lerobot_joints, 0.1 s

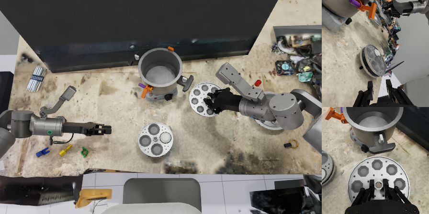R joints 118 75 -125 -118 83 34 13, 432 -156 150, 43 56 -70, 79 -61 0, 17. L joints -84 77 112 -94 -97 33 -63, 336 177 108, 0 -97 -26, -50 -22 84, 26. Camera 146 0 849, 34 0 -94, 0 -100 0
{"right_j1.pos": 118.0, "right_j2.pos": 74.6, "right_j3.pos": -125.1, "right_j4.pos": -118.2, "right_j5.pos": 83.5, "right_j6.pos": 34.1, "right_j7.pos": 12.7, "right_grip.pos": 23, "left_j1.pos": -83.8, "left_j2.pos": 77.1, "left_j3.pos": 111.8, "left_j4.pos": -94.4, "left_j5.pos": -96.7, "left_j6.pos": 33.0, "left_j7.pos": -62.6, "left_grip.pos": 37}

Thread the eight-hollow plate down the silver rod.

{"right_j1.pos": 118.1, "right_j2.pos": 73.7, "right_j3.pos": -125.3, "right_j4.pos": -120.0, "right_j5.pos": 80.6, "right_j6.pos": 32.9, "right_j7.pos": 16.6, "right_grip.pos": 0, "left_j1.pos": -83.8, "left_j2.pos": 77.1, "left_j3.pos": 111.8, "left_j4.pos": -94.4, "left_j5.pos": -96.7, "left_j6.pos": 33.0, "left_j7.pos": -62.6, "left_grip.pos": 36}
